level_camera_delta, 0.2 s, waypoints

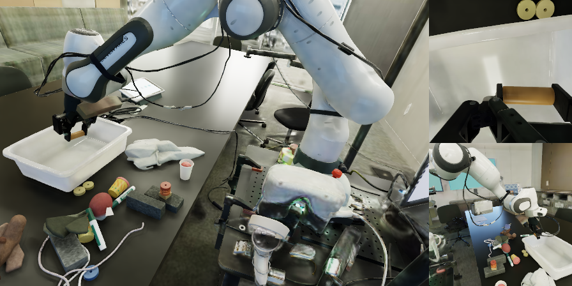R -394 469 703, -24 97 5, -47 -7 -88, 55. Camera 644, 8 52 85, 99 -16 0

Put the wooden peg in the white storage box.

R473534518499496498460
